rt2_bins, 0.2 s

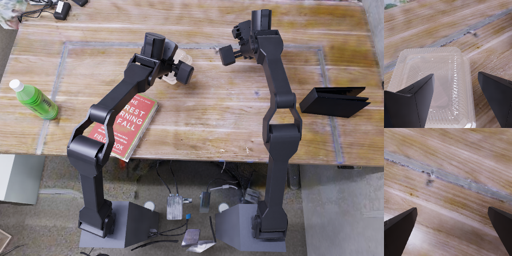R 599 -185 102, 57 19 -80, 37 -93 5, 85. L 539 45 107, 66 -36 -66, -48 -88 0, 51. Camera 3 -24 882, 35 1 -94, 2 -100 0

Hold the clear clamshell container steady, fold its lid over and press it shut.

0 128 128 128 128 128 128 3 126 127 120 128 128 128 105
